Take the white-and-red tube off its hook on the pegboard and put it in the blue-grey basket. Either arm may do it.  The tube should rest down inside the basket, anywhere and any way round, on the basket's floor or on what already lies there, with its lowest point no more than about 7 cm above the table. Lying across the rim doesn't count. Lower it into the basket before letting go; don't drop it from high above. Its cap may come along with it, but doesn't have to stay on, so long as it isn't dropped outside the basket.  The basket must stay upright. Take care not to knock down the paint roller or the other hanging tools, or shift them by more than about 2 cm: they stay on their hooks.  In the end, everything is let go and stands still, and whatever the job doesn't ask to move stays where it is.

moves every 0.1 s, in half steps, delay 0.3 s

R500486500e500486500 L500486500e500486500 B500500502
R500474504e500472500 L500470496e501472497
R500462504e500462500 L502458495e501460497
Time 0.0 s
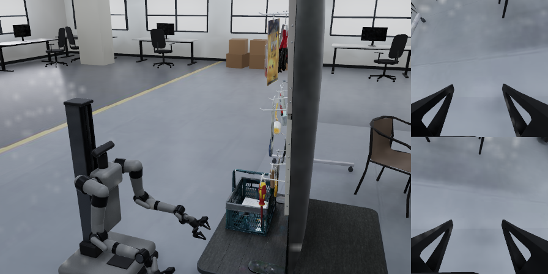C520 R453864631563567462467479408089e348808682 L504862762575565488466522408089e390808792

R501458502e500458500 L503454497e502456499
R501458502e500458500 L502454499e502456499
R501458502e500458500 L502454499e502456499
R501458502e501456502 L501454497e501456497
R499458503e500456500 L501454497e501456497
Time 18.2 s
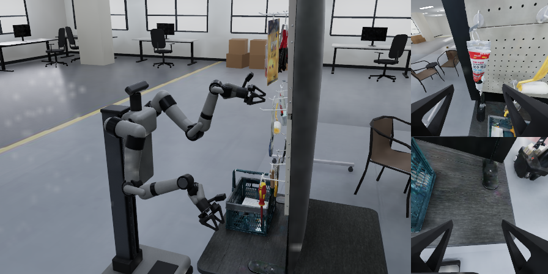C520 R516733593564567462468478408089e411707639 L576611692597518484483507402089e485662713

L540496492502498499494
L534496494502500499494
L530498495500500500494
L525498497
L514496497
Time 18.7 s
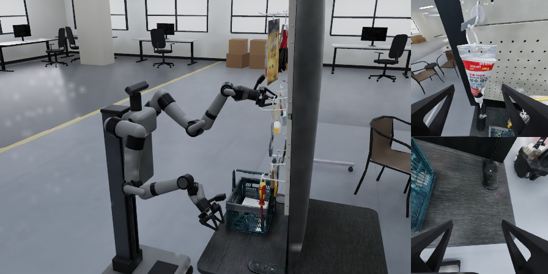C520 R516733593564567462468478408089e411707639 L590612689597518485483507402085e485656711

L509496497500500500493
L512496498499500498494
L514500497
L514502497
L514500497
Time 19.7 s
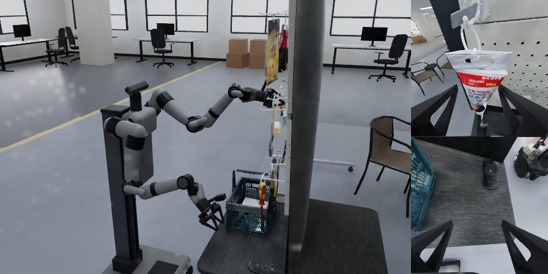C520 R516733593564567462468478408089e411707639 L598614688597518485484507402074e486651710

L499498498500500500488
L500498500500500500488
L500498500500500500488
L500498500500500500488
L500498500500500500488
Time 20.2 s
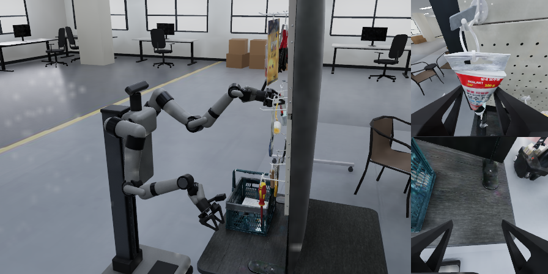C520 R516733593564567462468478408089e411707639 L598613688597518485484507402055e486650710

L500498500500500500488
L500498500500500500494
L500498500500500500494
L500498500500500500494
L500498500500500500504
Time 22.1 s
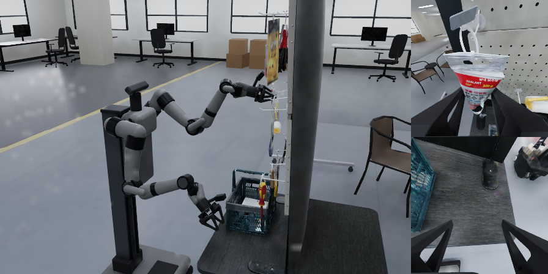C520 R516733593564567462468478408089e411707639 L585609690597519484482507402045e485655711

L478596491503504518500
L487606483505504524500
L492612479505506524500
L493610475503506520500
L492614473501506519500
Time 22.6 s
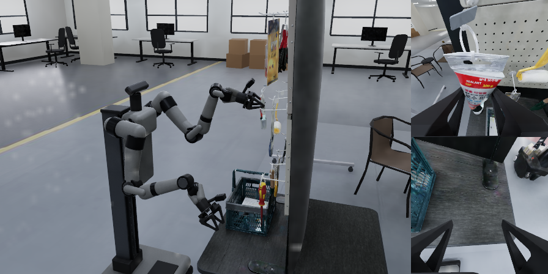C520 R516733593564567462468478408089e411707639 L574622690594528482479507403045e483667713

L491614469501506519500
L491614471503506518500
L493612470503506518500
L493616470503506520500
L493618470503506520500
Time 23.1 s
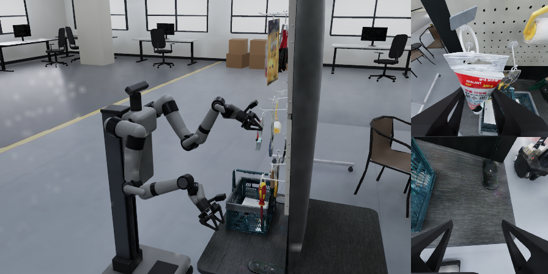C520 R516733593564567462468478408089e411707639 L572650684587545478473506404045e478678713

L494606472503506518500
L493600475502504516500
L493566481502502510500
L494542483500502506500
L497514493
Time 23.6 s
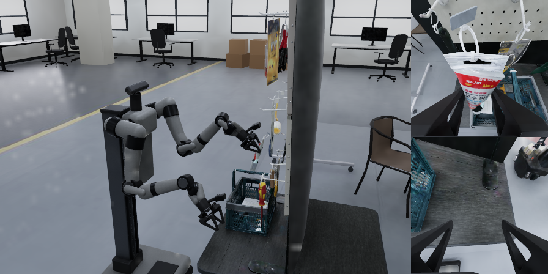C520 R516733593564567462468478408089e411707639 L571678678577559476468504406045e472686713

L498502494
hold
hold
hold
hold
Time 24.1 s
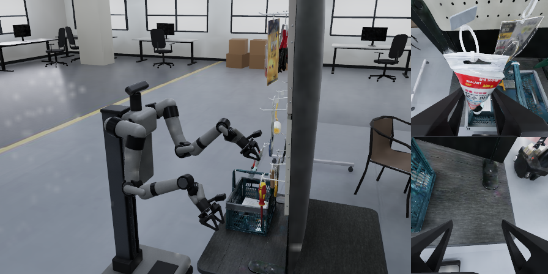C520 R516733593564567462468478408089e411707639 L570686676574563476466504406045e470688712

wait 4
L502518499502500506500
L504538499503500514500
L507568495506500521500
L511578496507500525500
L510586492508502527500
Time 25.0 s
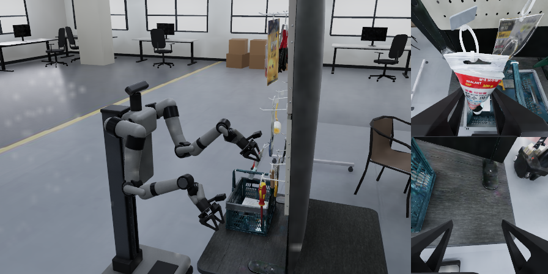C520 R516733593564567462468478408089e411707639 L570688675573564476466503406045e470688712

L512580493507500525500
L509570490505500526500
L507560489505502524500
L509538490503502514500
L510526492501500508500
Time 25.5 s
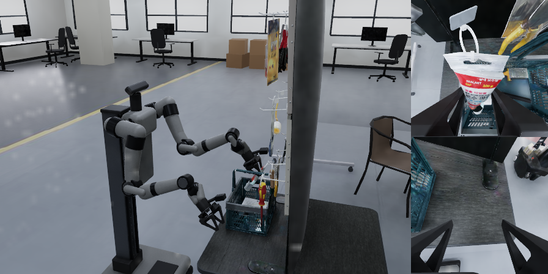C520 R516733593564567462468478408089e411707639 L572710675556581482466503406045e473683710

L509528495503500507500
L507532497503500507500
L507520502
L506510504503500503500
L505510502
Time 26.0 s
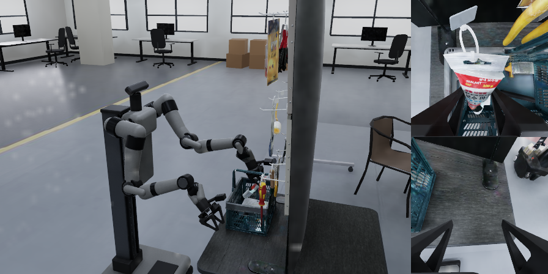C520 R516733593564567462468478408089e411707639 L573722672546587483466500406045e478674708

L506510504
L505504507
L503500507
L503498507e507490506
L503498507e507490506
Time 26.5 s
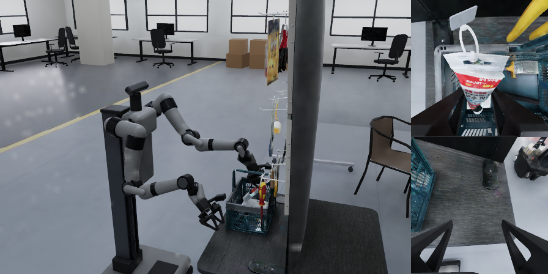C520 R516733593564567462468478408089e411707639 L574726672544588484465500406045e480669708

L501498508
L503498507
L502500506
L501500504
hold
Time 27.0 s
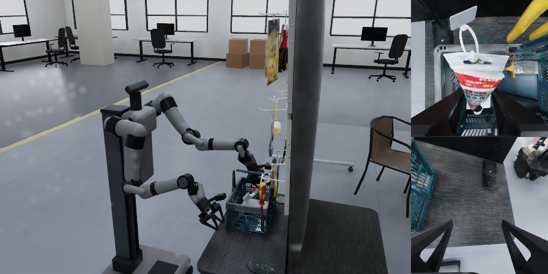C520 R516732593564567462468478408089e411706639 L574726672544588484465500406045e480668708

hold
hold
L499500503501500502518
L500500500501500502518
L502496499500500500513
L502496499
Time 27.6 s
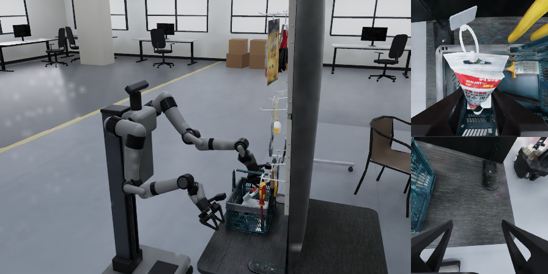C520 R516732593564567462468478408089e411706639 L574726672544589484465500406047e480668708

hold
hold
hold
L493484503499500496500
L487468505497500491500
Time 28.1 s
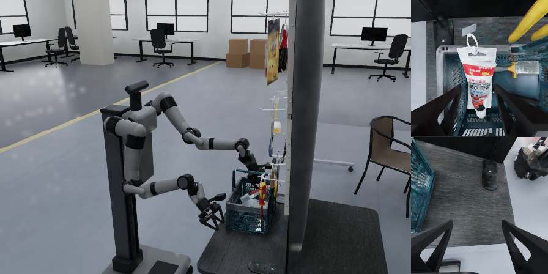C520 R516732593564567462468478408089e411706639 L574726672544589484466500406062e480668708

L476450509491500482500
L462446512490500478500
L460438519488498474500
L460438524490498474500
L463436520490500474500
L465434520491498476500
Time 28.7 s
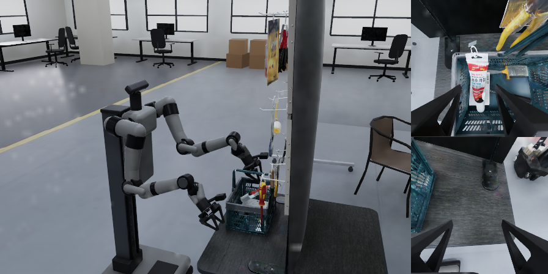C520 R516732593564567462468479408089e411706639 L570712673558579480465501406062e471684710

L474454516494498483500
L483470511496500489500
L492490507
L497496503
hold
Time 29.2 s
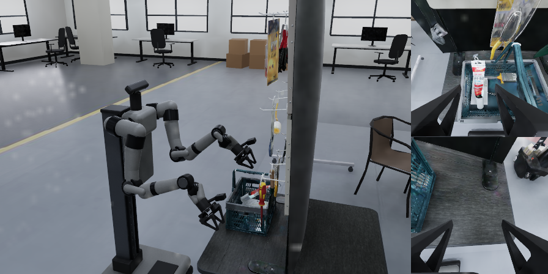C520 R516732593564567462468479408089e411706639 L562696676573564474466501406062e462696714

hold
hold
hold
hold
hold
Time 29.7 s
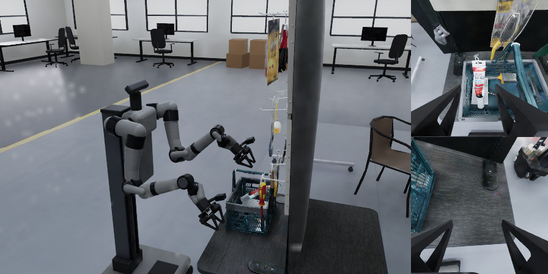C520 R516732593564567462468479408089e411706639 L561696677573563474466501406062e462697715

hold
hold
hold
hold
hold
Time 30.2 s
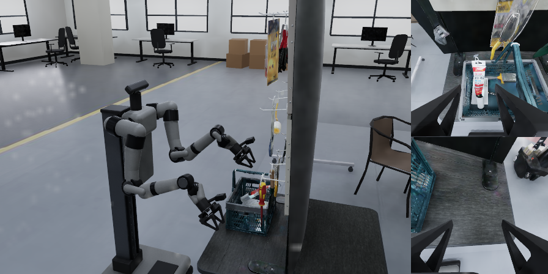C520 R516732593564567462468479408089e411706639 L561695677573563474466501406062e462697715

hold
hold
hold
hold
hold
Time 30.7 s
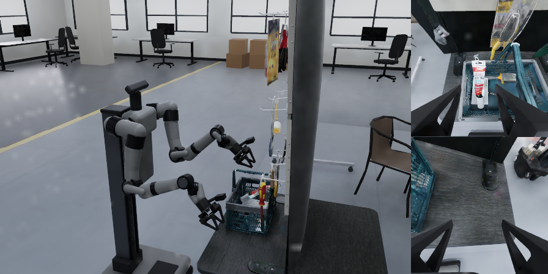C520 R516732593564567462468479408089e411706639 L561695677573563474466501406062e462697715

done
